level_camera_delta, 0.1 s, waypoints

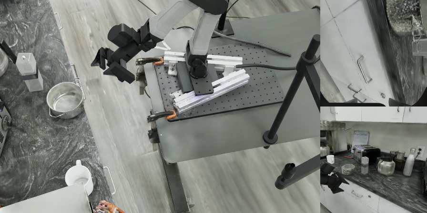R -220 1139 904, -73 64 -24, -67 -74 7, 56. Camera 1334, 0 84 54, 100 0 0

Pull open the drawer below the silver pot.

R452573488526475502488
